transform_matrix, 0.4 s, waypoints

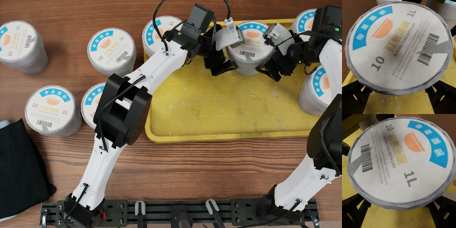R 435 -269 123, 35 45 -82, 79 -61 0, 94. L 462 -163 100, 13 -78 -62, -98 -17 2, 94. Camera 19 16 897, 30 1 -95, -1 -100 -1
right matrix: 0.501 0.794 0.345 0.435 0.651 -0.609 0.453 -0.269 0.570 -0.002 -0.822 0.123; gripper: 0.094
left matrix: 0.120 -0.985 0.126 0.462 -0.604 -0.173 -0.778 -0.163 0.788 0.017 -0.616 0.100; gripper: 0.094

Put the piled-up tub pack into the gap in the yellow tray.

right matrix: 0.539 0.796 0.276 0.427 0.611 -0.595 0.522 -0.269 0.579 -0.112 -0.807 0.092
left matrix: 0.107 -0.990 0.094 0.451 -0.623 -0.140 -0.770 -0.164 0.775 0.024 -0.631 0.070
